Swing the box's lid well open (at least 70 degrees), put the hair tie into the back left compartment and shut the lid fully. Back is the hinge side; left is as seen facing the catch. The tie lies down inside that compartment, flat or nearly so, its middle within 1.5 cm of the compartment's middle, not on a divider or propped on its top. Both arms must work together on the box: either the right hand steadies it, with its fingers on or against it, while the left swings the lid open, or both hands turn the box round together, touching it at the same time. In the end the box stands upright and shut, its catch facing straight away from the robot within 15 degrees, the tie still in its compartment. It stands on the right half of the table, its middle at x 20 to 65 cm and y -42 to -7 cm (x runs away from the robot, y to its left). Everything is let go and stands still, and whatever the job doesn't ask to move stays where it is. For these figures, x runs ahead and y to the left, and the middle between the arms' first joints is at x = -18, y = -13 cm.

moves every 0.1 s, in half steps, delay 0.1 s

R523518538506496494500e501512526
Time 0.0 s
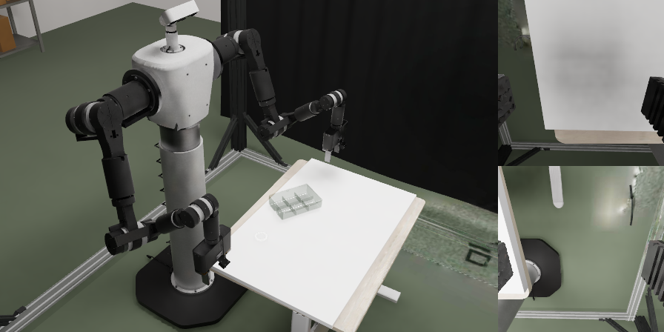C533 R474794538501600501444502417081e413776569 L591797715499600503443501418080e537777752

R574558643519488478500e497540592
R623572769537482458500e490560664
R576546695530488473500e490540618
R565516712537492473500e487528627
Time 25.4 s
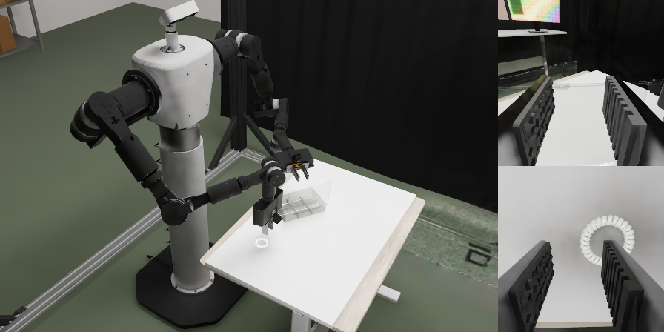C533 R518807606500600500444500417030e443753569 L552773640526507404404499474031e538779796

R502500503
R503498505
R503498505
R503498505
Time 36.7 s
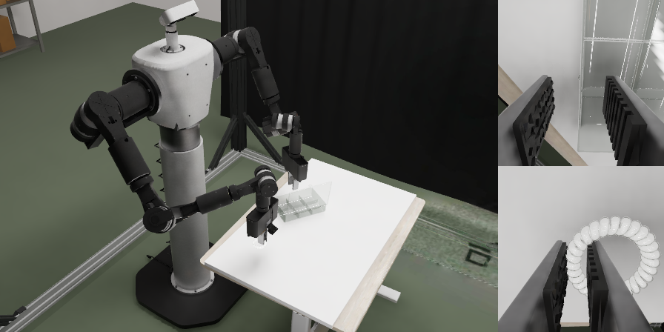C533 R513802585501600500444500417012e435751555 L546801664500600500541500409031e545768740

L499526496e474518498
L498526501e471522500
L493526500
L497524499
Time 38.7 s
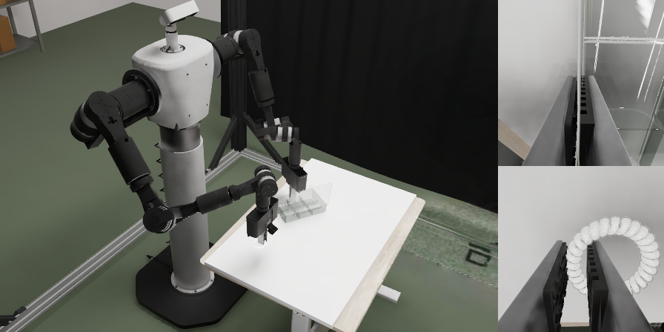C533 R513802585501600500444500417012e435751555 L546813663500600500540500408002e537775741

hold
hold
L500488500500500500504
L500474500
L500468500
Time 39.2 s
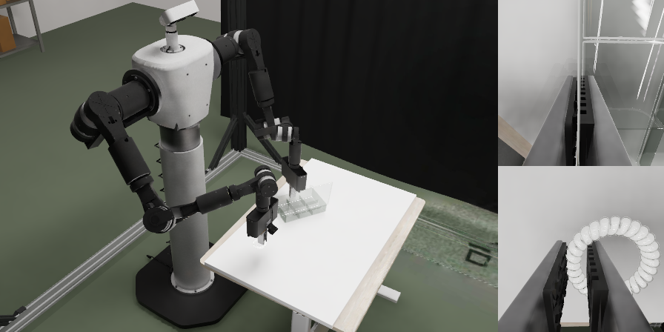C533 R513802585501600500444500417012e435751555 L545812664500600501540501408002e537774741

L499468498
L501480497
L501494497
hold
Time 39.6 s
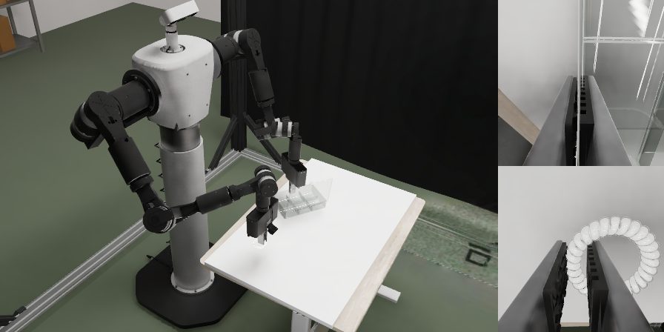C533 R513802585501600500444500417012e435751555 L545807664500600501540501408002e538774740

hold
L502500499500508500500
L506500498500516500500
L511502498500526500500
L512502497500536500500
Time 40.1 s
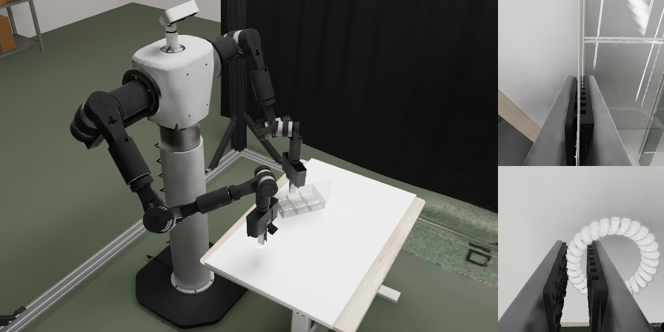C533 R513802585501600500444500417012e435751555 L545807663499600500532500405002e539773740

L516502494501536497500
L517500493501536497500e515488497
L516500492500538500500e509490496
L512502489500536500500
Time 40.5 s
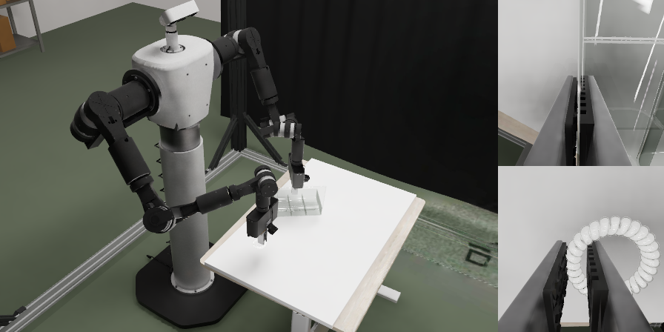C533 R513802585501600500444500417012e435751555 L548808662500600501503501400002e544770740

L514500488500536500500
L514500488500536500500
L514500486501536497500e508490490
L516502484501536497500e501492487
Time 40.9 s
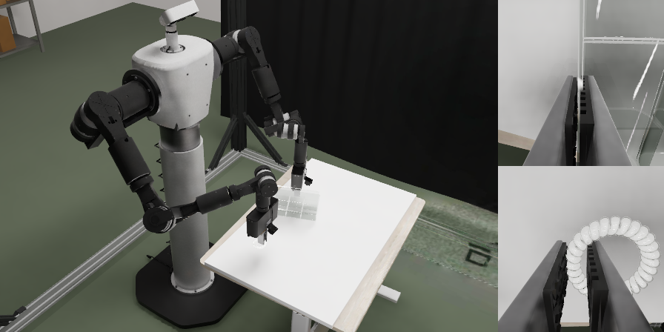C533 R513802585501600500444500417012e435751555 L550808660500600501476501403002e548766739

L509502482500536500500
L511500481500536500500
L513500479500536500500
L513500479500536500500e498492482
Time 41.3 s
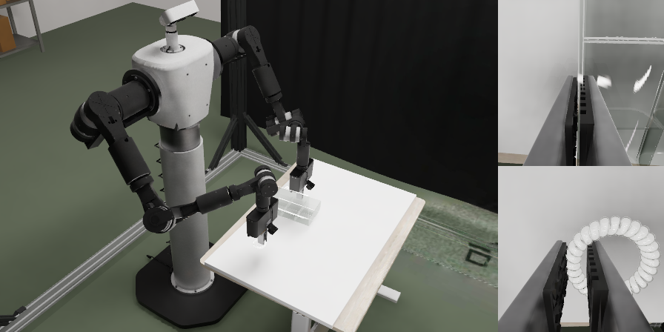C533 R513802585501600500444500417012e435751555 L552808655500600500449500414002e550763736

L512500478500536500500e492494477
L504502473500536500500
L505502475500536500500
L508500476500536500500
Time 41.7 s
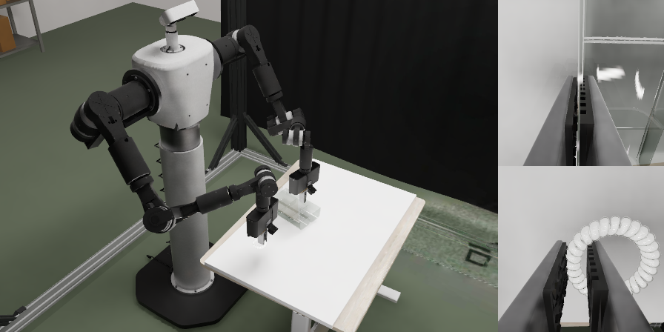C533 R513802585501600500444500417012e435751555 L555809651500600501427501431002e550761733

L505500472500536500500e492490474
L504500471500536500500e485494471
L496500469500536500500
L498500472500536500500
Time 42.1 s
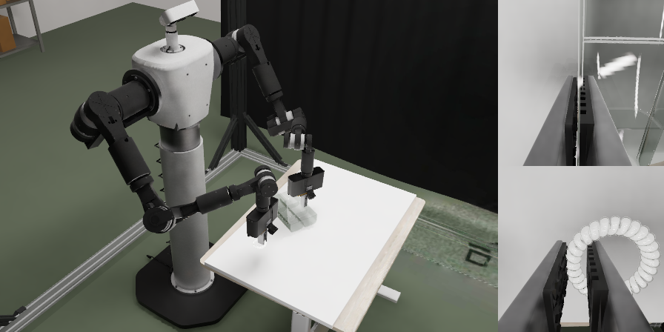C533 R513802585501600500444500417012e435751555 L556810646500600501411500455002e550758728

L502498482500522500500
L502500482499520498500e488498482
L498502475499530498500e484496477
L492500481501520502500
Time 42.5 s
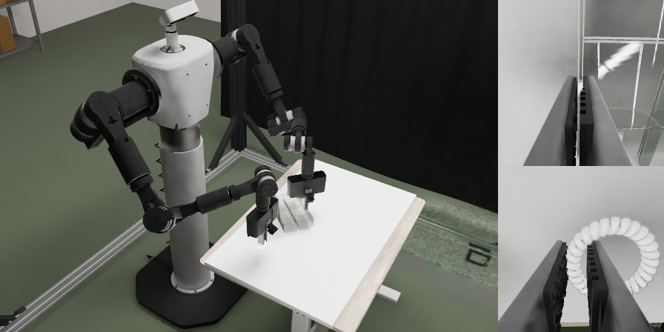C533 R513802585501600500444500417012e435751555 L556810641501600501403501475002e550755724

L495502482501520502500
L497500473500530500500
L498500482499522498500e488496482
L497498481499522498500e485498481
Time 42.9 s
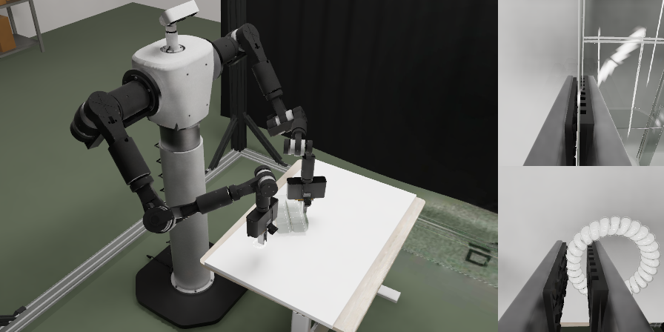C533 R513802585501600500444500417012e435751555 L555810636501600501400501492002e549752720

L489502473501530502500
L494500480500522500500
L495498482500520500500
L492500477500530500500
